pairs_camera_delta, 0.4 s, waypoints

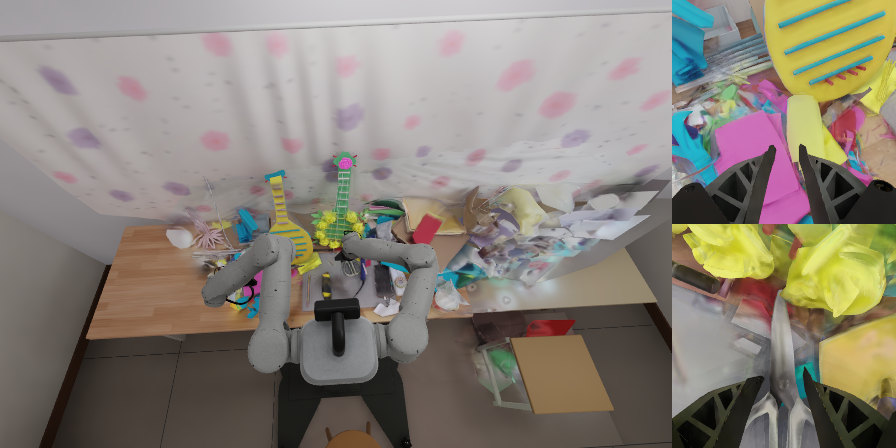R 57 172 1463, -7 32 95, 93 -33 18, 36. L -379 213 1283, 22 -11 97, 94 28 -18, 24. Camera 1374, -2 -49 -87

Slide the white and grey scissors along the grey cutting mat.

R: position x=+1 y=+3 z=+1 rotation rx=-0.2 ry=+0.1 rz=-0.1 grip=-1 | L: position x=+0 y=+0 z=+0 rotation rx=+0.0 ry=+0.0 rz=+0.1 grip=+1
